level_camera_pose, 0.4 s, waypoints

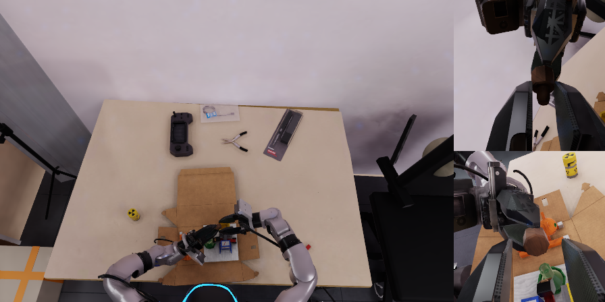R 0 939 235, -96 26 -10, 0 37 93, 35. L -24 945 229, 85 -24 46, 42 84 -34, 16. Camera 1098, 1 87 48, 100 -2 0
R500735309404526490500537593035 L494736307585476546542584466016

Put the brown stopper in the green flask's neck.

R498735308404524489499538592032 L494736307585475546543584466002
